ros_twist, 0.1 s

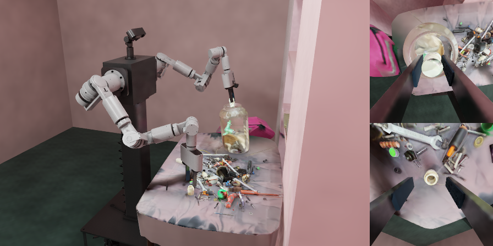R 479 -301 75, 0 0 -100, 77 -64 0, 59. L 541 332 338, 25 -7 -97, -2 -100 7, 33. Camera 950 -1676 919, -32 88 -34, 94 34 0

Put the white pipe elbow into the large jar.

right_twist: {linear: {x: 0.000, y: -0.001, z: -0.008}, angular: {x: 0.00, y: 0.00, z: 0.00}}
right_gripper: {position: 0.058}
left_twist: {linear: {x: 0.005, y: -0.007, z: -0.059}, angular: {x: 0.00, y: 0.00, z: 0.00}}
left_gripper: {position: 0.027}
